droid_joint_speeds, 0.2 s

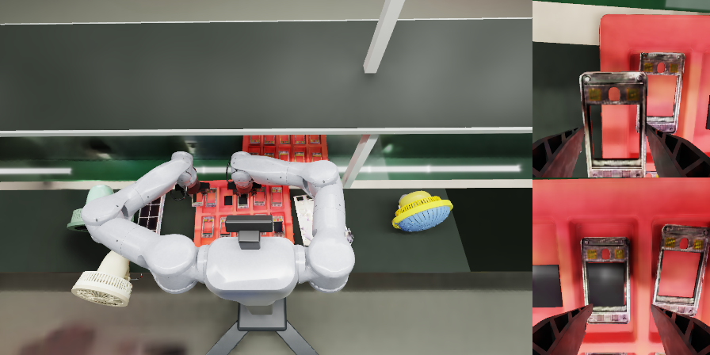R joints -14 -82 -13 -77 163 19 -72, 385 59 70, 1 -1 -100, 4 -100 1, 45. L joints 20 -28 4 -98 -146 46 61, 375 271 78, 0 0 -100, 5 -100 0, 48. Camera -165 -48 1275, 47 1 -88, 0 -100 -1

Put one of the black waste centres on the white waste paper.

[-0.09, -0.69, 0.04, 0.70, 0.06, 0.03, -0.05, 0.46, 0.00, 0.26, -0.04, 0.12, 0.24, 0.34, -0.30, 0.48]
